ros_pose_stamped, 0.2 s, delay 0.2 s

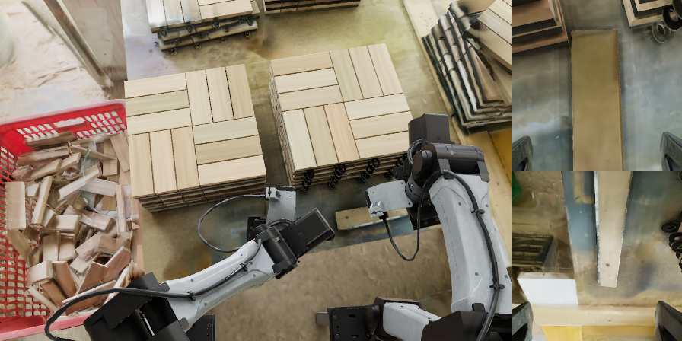R 235 -305 543, 2 -27 -96, 99 14 -2, 79. L 224 -22 452, 50 -4 -87, -8 -100 -1, 81. Camera 41 36 1294, 35 -2 -94, -6 -100 0
right_pose: {position: {x: 0.2346, y: -0.3051, z: 0.5432}, orientation: {x: 0.647, y: 0.750, z: -0.094, w: 0.097}}
right_gripper: {position: 0.0792}
left_pose: {position: {x: 0.2240, y: -0.0219, z: 0.4520}, orientation: {x: 0.965, y: -0.041, z: 0.259, w: 0.007}}
left_gripper: {position: 0.0806}

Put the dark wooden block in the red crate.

right_pose: {position: {x: 0.2346, y: -0.3051, z: 0.5430}, orientation: {x: 0.647, y: 0.750, z: -0.095, w: 0.097}}
right_gripper: {position: 0.0800}
left_pose: {position: {x: 0.2280, y: -0.0214, z: 0.4240}, orientation: {x: 0.967, y: -0.038, z: 0.253, w: 0.003}}
left_gripper: {position: 0.0803}
